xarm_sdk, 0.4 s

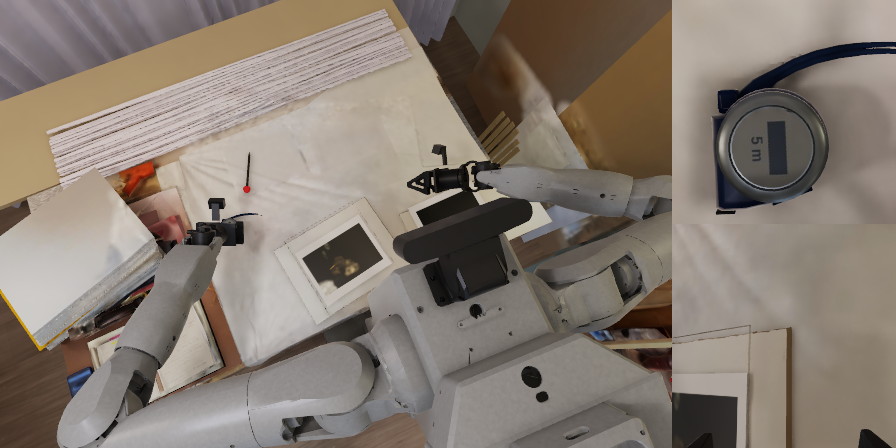R 402 -188 134, 40 68 -61, 14 -70 -70, 53. L 482 402 81, 36 -14 -92, -36 -93 0, 88. Camera 94 198 1228, 24 -10 -97, -36 -93 1
right.set_servo_cartesian([402.5, -188.0, 134.1, -131.3, -22.2, -12.3])
right.set_gripper_position(501)
left.set_servo_cartesian([482.1, 401.8, 80.8, -179.9, -22.4, -21.1])
left.set_gripper_position(834)

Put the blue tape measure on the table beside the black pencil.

right.set_servo_cartesian([402.4, -188.1, 133.9, -131.3, -22.2, -12.3])
right.set_gripper_position(509)
left.set_servo_cartesian([480.1, 401.6, 77.3, -180.1, -22.3, -21.2])
left.set_gripper_position(848)
